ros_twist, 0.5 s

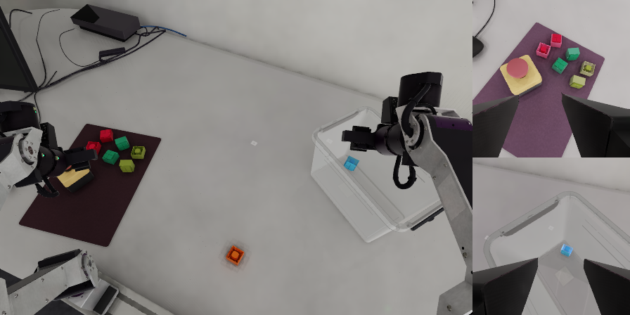R 507 -133 214, 54 17 -82, 30 -95 0, 53. L 192 470 152, 36 34 -87, 68 -73 -1, 52. Camera 34 -34 729, 50 24 -83, 44 -90 0

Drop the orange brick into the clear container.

right_twist: {linear: {x: -0.099, y: 0.052, z: 0.044}, angular: {x: -0.04, y: 0.04, z: 0.30}}
right_gripper: {position: 0.054}
left_twist: {linear: {x: 0.000, y: 0.000, z: 0.000}, angular: {x: 0.00, y: 0.00, z: 0.00}}
left_gripper: {position: 0.054}
